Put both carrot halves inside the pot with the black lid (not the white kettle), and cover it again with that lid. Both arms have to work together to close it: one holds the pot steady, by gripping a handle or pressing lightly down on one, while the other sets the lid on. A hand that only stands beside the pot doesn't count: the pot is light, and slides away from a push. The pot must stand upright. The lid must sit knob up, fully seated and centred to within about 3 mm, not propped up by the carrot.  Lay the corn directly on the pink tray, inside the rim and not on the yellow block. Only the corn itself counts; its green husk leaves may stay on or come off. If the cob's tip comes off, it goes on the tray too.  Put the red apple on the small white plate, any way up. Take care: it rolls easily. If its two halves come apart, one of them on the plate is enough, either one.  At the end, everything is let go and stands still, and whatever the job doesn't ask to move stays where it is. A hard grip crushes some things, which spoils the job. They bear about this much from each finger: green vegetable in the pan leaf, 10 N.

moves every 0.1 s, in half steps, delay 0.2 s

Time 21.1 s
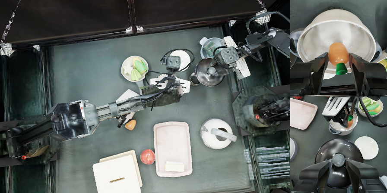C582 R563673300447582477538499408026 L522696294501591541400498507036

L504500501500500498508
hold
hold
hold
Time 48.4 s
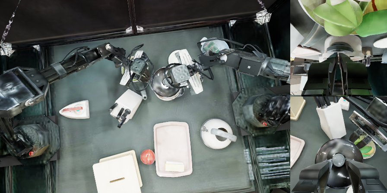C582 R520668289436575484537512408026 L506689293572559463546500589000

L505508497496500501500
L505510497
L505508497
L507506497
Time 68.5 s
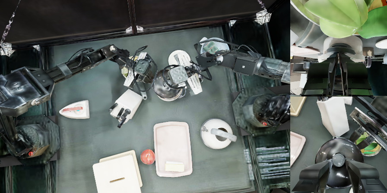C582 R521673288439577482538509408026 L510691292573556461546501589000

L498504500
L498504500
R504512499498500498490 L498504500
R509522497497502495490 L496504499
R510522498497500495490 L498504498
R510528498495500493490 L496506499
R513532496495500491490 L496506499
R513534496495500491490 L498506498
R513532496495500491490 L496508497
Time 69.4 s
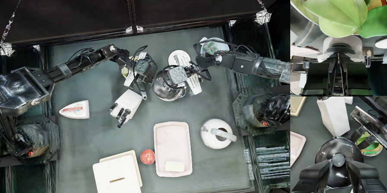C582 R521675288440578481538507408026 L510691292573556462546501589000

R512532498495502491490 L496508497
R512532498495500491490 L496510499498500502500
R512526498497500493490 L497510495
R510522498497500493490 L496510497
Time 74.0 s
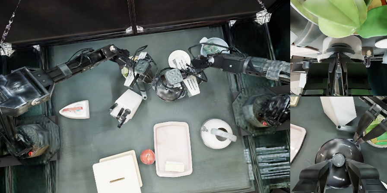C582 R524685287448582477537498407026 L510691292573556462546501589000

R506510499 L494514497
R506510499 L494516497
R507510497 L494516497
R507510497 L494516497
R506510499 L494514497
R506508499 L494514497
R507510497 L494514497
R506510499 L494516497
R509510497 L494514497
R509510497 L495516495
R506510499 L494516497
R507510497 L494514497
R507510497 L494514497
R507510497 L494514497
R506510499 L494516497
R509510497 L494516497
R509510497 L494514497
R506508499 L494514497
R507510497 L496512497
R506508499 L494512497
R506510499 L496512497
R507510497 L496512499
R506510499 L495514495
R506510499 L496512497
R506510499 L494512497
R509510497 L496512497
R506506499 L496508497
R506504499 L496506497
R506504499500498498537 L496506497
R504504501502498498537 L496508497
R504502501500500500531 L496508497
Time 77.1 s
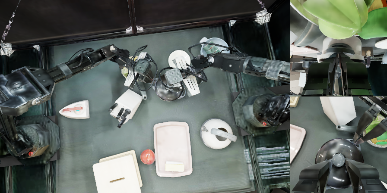C582 R524685287448582477537498407031 L510691292574556461545502589000

R505504497500500498511 L496506497
R505504497 L496506499
L498504498
L498504498
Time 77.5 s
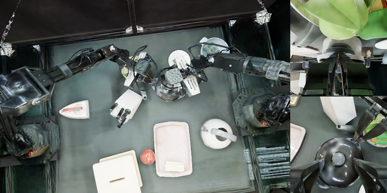C582 R524685287448582478537498407061 L510691292573556461545502589000

R504502499 L496506497
R500480500503498505500 L490490502
R496462501506498511500 L485474504
R494444501508498513500 L470458514
R491434503506500513500 L462440523
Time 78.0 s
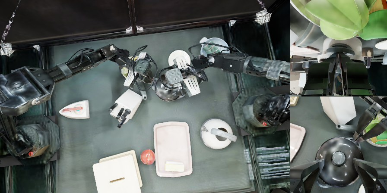C582 R524684288447582479537500407061 L509691292572557460546503589000

R490412497504500511500 L436428533
R489394492503500507500 L416420536
R478410468504506503500 L409432527503498496519
R472438443502510498500 L413450515501498496519
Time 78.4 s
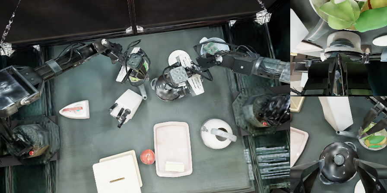C582 R524671287444581481535502406061 L497681297572558460546503589003

R469456427503512496500 L417466504500500498512
R475466452504508501500 L446474498
R473474451504508501500 L444478498501500496518
R470480447502514498500 L434480494501500496518
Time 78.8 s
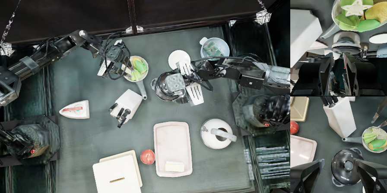C582 R522667276448584484530500405061 L485677299572558461546504589018

R463480426502514498500 L422478496503500496510
R472482445504506501500 L443482500
R472488445504506501500 L444482498500500498517
R468490443500514498500 L434482494500500498517
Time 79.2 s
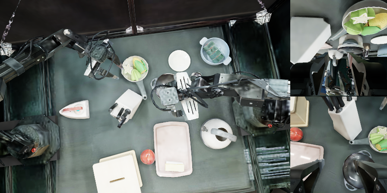C582 R519666266450586488521499402061 L473675299572557461545503589035

R463488424501514496500 L420484496500500498510
R470490443502506498500 L441486499
R472490445502506498500 L456488497500500498510
R468488441500514498500 L460488494500500498510
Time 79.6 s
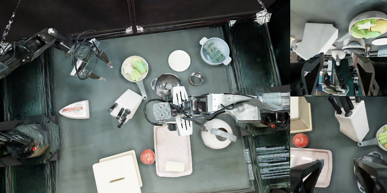C582 R515667255453588493511499401061 L461673298572558461546503589054

R465488424499514496500 L455488493501500496506
R472486441500506498500 L468490499
R472488443500508498500 L486492498
R469488439500514498500 L497496495
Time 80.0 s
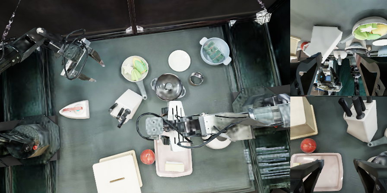C582 R512667245457590496504498400061 L455672298572557461545503589062

R465490420499514496500 L501496496
R475488440500506498500 L501496496
R474488442500510498500 L503494496
R469490437499518496500 L503494496
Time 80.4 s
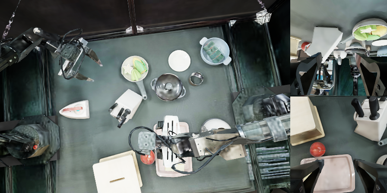C582 R509668234462592500494498400061 L455672298572557461545503589062

R469492425499518494500 L503494494
R471502425499512496500 L503494496
R471514435498510498500 L501496496
R478508458 L503496496
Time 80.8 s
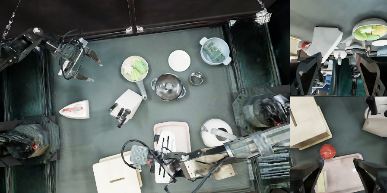C582 R506670224467594504483498401061 L455672297572557461545503589062

R481512475 L503494496
R484518483499500506500 L503496496
R484522483499498506500 L503496496
R490516486 L501496496
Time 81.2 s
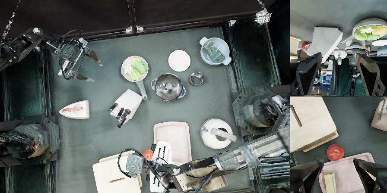C582 R504675219468595505480498402061 L455672297572557461545503589062

R496516489 L503496496
R497516495 L503494496
R497514495 L503496496
R497512495 L503494496
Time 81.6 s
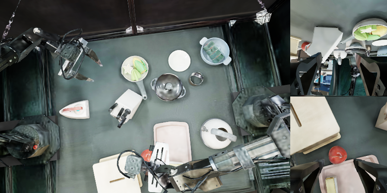C582 R503680218468595504481498402061 L455672297572557461545503589062

R499510496 L503494496
R497508495 L503496496
R497510495 L503496496
R496504497 L503496496
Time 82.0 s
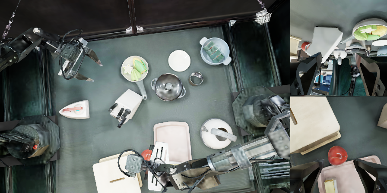C582 R503683218468595504481498402061 L455672297572557461545503589062

R497496495 L502494498
R496494497 L502494498
R496492497 L503496496
R496492497 L503494496
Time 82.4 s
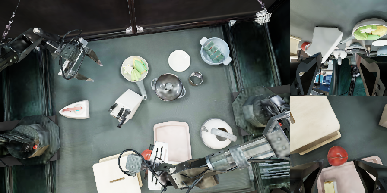C582 R503684218467594504481498402061 L455671297572557461546503589062

R497494495 L501496496
R496494497 L503496496
R496492497 L502494498
R499494496 L503496496
R497492495 L503496496
R496490497 L502496498
R496492497 L502496498
R497492495 L502496498
R496492497 L502496498
R499494496 L502496498
R497492495 L502496498
R499492496 L503496496
R497492495 L502496498
R497492495 L502496498
R497492495 L502496498
R497492495 L503496496
R496490497 L502498498
R497490495 L502498498
R496492497 L502496498
R499492496 L503496496
R496492497 L502496500
R499508494 L502496498
R501520490500500498500 L502496498
R503522490 L502496498
R501520492 L502496498
R499520496502500498500 L503496496
R499520496 L502496498
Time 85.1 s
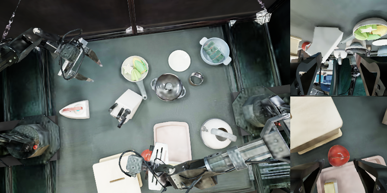C582 R503687217469595505481499402061 L455671297572557461546503589062

R498514498
R498510498
R498512498500500498500
R500514500
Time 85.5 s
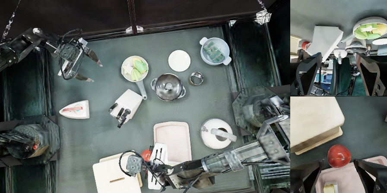C582 R503690216469595505481500402061 L455671297573556461546502589062

R500516498
R496508499
R498506500
hold
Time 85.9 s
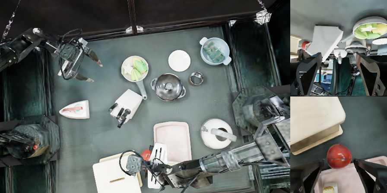C582 R503693216471595506481500402061 L455671297573556461546502589062

hold
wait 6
R502504502
R501508506
R501512504
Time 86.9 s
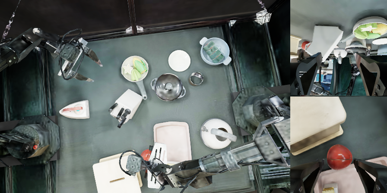C582 R503693216470595506481500402061 L455671297573556461546502589062

R499514504502500498500
R499514504
R500514502
R498514502
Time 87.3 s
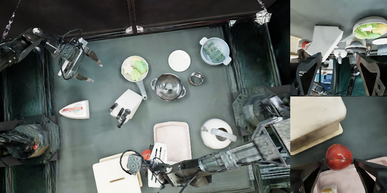C582 R504696217471596506482501402061 L455671297573556461546502589062

R500516502
R498510502500500498495
R500504502500500498495
R498500502500500500490
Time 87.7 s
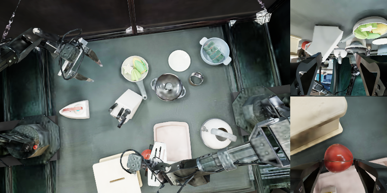C582 R504698217472596507481501402059 L455671297573556461546502589062

R496498501500500500490
R496498501500500500490
R494496501500500500495
R496498501500500500495
